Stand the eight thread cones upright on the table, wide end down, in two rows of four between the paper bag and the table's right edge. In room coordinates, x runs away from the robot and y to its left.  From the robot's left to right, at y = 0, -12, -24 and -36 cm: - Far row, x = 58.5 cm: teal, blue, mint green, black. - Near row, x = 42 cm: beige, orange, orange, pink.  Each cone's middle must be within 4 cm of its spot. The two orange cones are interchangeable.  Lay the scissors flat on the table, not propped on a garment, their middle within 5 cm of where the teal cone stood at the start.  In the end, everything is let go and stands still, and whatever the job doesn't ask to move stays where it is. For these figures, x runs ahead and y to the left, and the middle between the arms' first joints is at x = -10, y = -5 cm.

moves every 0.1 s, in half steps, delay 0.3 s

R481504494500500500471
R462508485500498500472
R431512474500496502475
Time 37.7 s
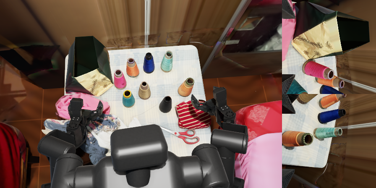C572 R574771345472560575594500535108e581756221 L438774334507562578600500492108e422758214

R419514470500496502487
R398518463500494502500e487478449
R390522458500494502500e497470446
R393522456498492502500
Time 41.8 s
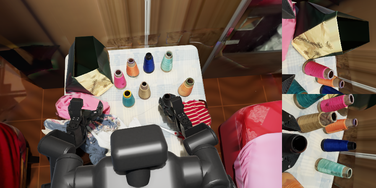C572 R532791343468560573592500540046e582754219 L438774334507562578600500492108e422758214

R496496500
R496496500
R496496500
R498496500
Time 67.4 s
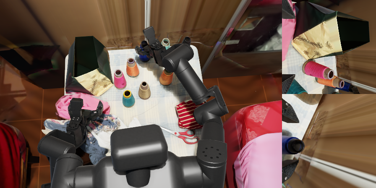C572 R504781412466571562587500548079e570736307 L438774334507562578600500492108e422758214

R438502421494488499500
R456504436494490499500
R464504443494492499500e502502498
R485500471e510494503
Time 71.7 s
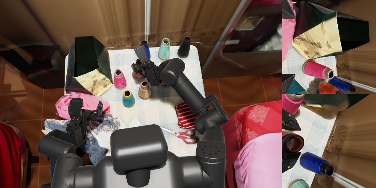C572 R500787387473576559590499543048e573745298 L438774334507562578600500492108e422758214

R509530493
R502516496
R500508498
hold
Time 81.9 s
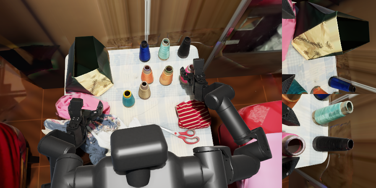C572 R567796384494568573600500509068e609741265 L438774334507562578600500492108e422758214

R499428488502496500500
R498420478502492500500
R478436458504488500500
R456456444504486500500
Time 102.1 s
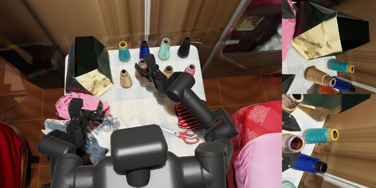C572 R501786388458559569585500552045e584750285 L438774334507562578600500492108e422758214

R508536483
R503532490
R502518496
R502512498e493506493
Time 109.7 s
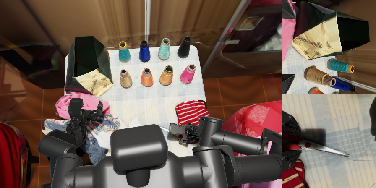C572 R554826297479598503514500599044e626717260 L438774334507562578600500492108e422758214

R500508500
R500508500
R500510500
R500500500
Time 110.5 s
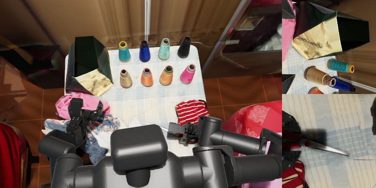C572 R554827298479598503514500599044e625718260 L438774334507562578600500492108e422758214

R500492500
R500494500
hold
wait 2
R494500503
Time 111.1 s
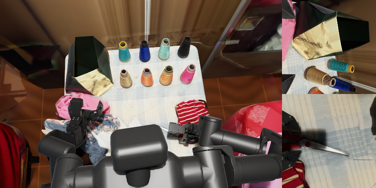C572 R554826298479598503514500599044e625718260 L438774334507562578600500492108e422758214

R490500503
R486500503
R490502501
R494504499
R498506498
R500508500
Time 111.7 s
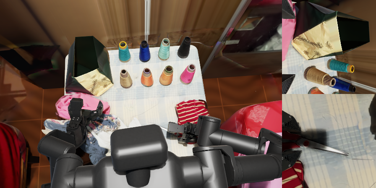C572 R553826298480598503514500599044e625719261 L438774334507562578600500492108e422758214

R500508500
R498508500
R500500500
hold
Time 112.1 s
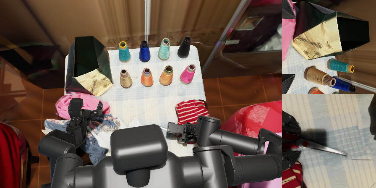C572 R553827298479598503514500599044e624720261 L438774334507562578600500492108e422758214

hold
hold
R500496500
R500494500
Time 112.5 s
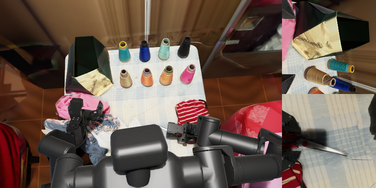C572 R553827298479598503514500599044e624720261 L438774334507562578600500492108e422758214

R500496500
hold
hold
hold
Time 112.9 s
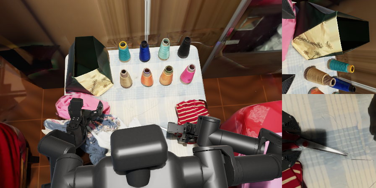C572 R553826298479598503514500599044e624719261 L438774334507562578600500492108e422758214

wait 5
R500500500506502499500
R500498500512504499500
R499500494514504497500
R499504492516504496500
R497506492508502499500
R497508490
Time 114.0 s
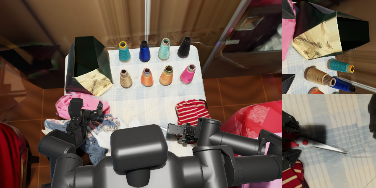C572 R553826299480598510516494598044e625719259 L438774334507562578600500492108e422758214

R500510496
R500500500
hold
hold
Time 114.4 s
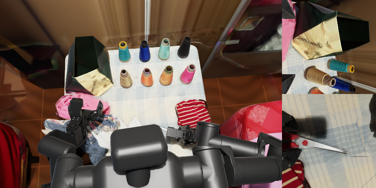C572 R552826298481597515517488598044e625720258 L438774334507562578600500492108e422758214

hold
hold
R500498500
hold
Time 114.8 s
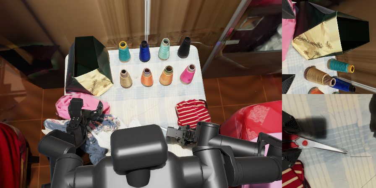C572 R552826298481597515517488598044e625720258 L438774334507562578600500492108e422758214

hold
hold
hold
hold
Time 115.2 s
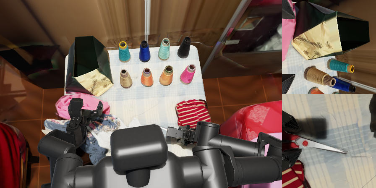C572 R552826298481597514517489598044e625720258 L438774334507562578600500492108e422758214

hold
R500500500488496503470
R500500500474494504470
R507502509486496501477
R503500512498500500491
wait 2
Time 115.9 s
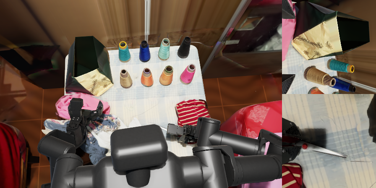C572 R552826297479598504515499599019e625719260 L438774334507562578600500492108e422758214

R500488498
R496476498
R484460502
R476454500
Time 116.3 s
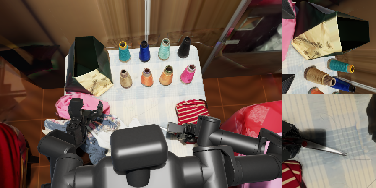C572 R552826298479598503515500599014e625719261 L438774334507562578600500492108e422758214

R480470502
R488488503
hold
hold
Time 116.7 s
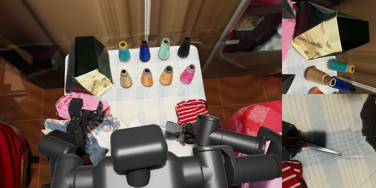C572 R550820297480598503515500599014e625719261 L438774334507562578600500492108e422758214

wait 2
R494502501500496500540
R490504503500492500540
R488506503500490500531
R494506505500492500513
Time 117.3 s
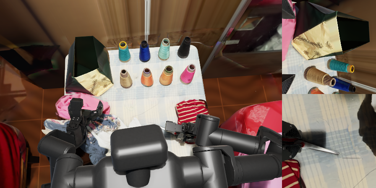C572 R549818298479598503514500599018e624719262 L438774334507562578600500492108e422758214

R494506503500494500500
R494508505502492500500
R490510505500492500500
R492510503500492500500
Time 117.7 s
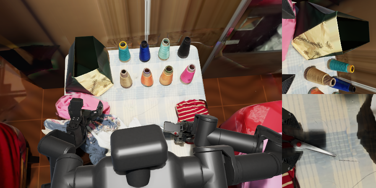C572 R547819298479598502509500600052e624720263 L438774334507562578600500492108e422758214

R492508505500494500500
R494510503500494500500
R492512505500492500500
R494510501500494500500
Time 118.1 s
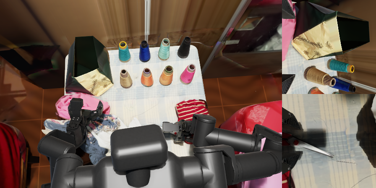C572 R546820299479598501503500600053e623721265 L438774334507562578600500492108e422758214

R494510503500496500500
R496512502500494500500
R496514502
R498510500
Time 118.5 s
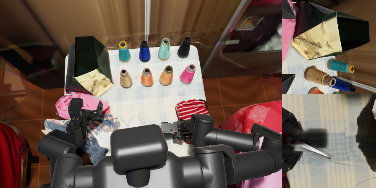C572 R544822300479598500499500600053e622723266 L438774334507562578600500492108e422758214

R498510500
R500514500
R500514500
R500512500
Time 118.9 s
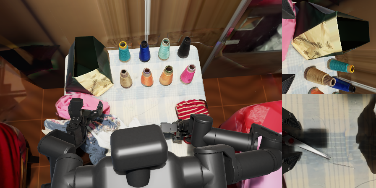C572 R543824300478598500497500600053e621724266 L438774334507562578600500492108e422758214

R500512498
R500512498
R502510498
R502510498
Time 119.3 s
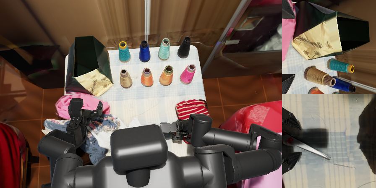C572 R543826301478598500497500600053e621725266 L438774334507562578600500492108e422758214

R502510498
R500510498
R500510498
R500510498
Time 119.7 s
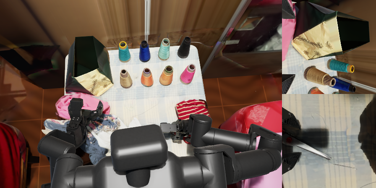C572 R543827301478598500497499600053e620725266 L438774334507562578600500492108e422758214

R502510498
R502510496
R502510496
R500510496
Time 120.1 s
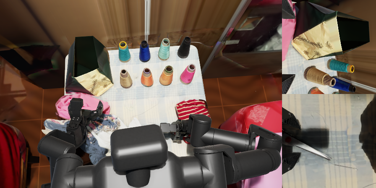C572 R543828301478598500497499600053e620726266 L438774334507562578600500492108e422758214

R500510498
R500510498
R502510498
R500500500
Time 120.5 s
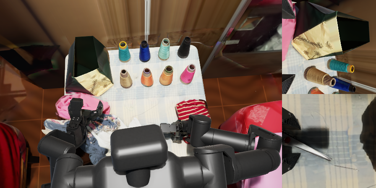C572 R543830301478598500497499600053e620726266 L438774334507562578600500492108e422758214

R500500500
hold
hold
R500500498
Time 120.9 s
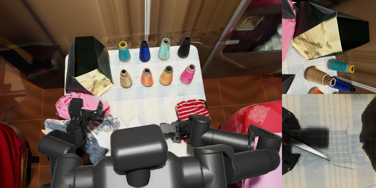C572 R543830301478598500496499600055e620727266 L438774334507562578600500492108e422758214

R500498498
hold
hold
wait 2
R502498496
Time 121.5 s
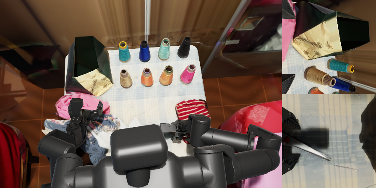C572 R543830301478598500497500600054e619727266 L438774334507562578600500492108e422758214

R505498491
R507500485
R508500479
R510500479
R514500479
R516500480
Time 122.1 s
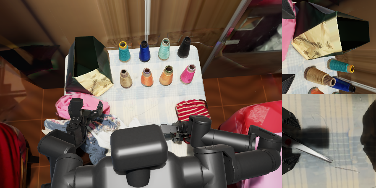C572 R544829299479598500497499600054e620726266 L438774334507562578600500492108e422758214

R514500481
R516500482
R519500484
R521500490
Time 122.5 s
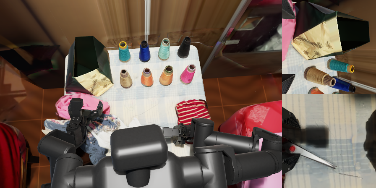C572 R546829296479598500497499600054e622723264 L438774334507562578600500492108e422758214

R520500494
R518500500
R518500504
R517500508
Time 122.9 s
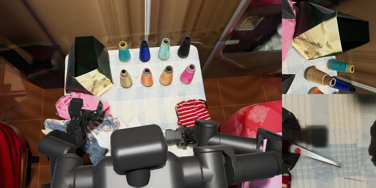C572 R550829293478598500496500600054e624719262 L438774334507562578600500492108e422758214

R515500509
R509500507
R507502505
R504502504
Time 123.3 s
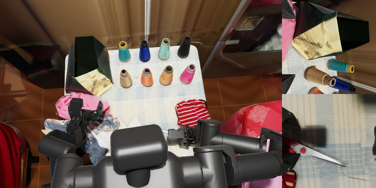C572 R553829294478598500496500600054e626716262 L438774334507562578600500492108e422758214

R502500504
hold
hold
hold
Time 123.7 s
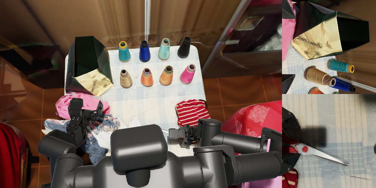C572 R554829294478598500496500600054e626715262 L438774334507562578600500492108e422758214

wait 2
R504502502500498500460
R506502503500498500460
R506502503500500500468
R504500500500500500483
R504500500500500498482
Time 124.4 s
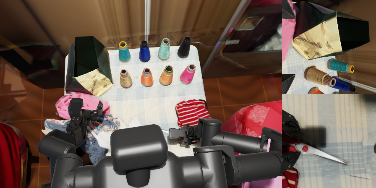C572 R554829295478598499496500600039e626715262 L438774334507562578600500492108e422758214

R502500498500500498482
R498488496
R495476494
R489464491
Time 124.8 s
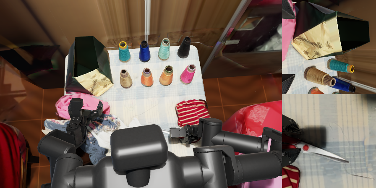C572 R555829295479598499496500600032e626715262 L438774334507562578600500492108e422758214

R485458491
R487472493
R494490501
hold
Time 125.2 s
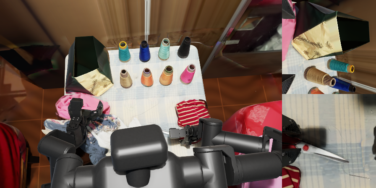C572 R554825294479598499496500600032e627713262 L438774334507562578600500492108e422758214

hold
R482474498
R465450495500502500490
R431434511
R416430526502502504490
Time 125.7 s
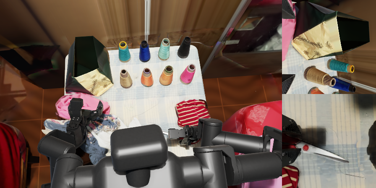C572 R553822293479598499496500600032e627712263 L438774334507562578600500492108e422758214

R395436556505502506490
R390448571502502504490
R388464589504502504490
R395480598503500508490
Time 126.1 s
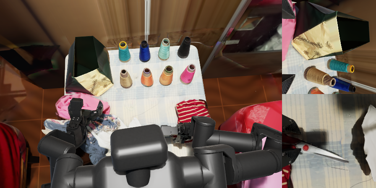C572 R541810295480598499499501600032e621721268 L438774334507562578600500492108e422758214

R440490562502502500490
R440498562504504496490e434458613
R422508570501506494490e411454625
R394508613504506496490e382460634
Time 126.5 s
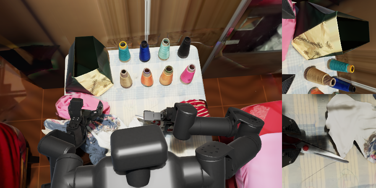C572 R523805309477597499499501600032e606734285 L438774334507562578600500492108e422758214

R376512634506506497490e369466619
R391524623508506499490
R418550584
R428560563500502498490
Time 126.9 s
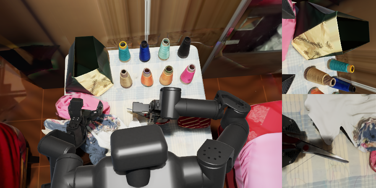C572 R511808318478598497502503600032e594731300 L438774334507562578600500492108e422758214

R441562552500504498490
R461560532
R474554519
R487544507
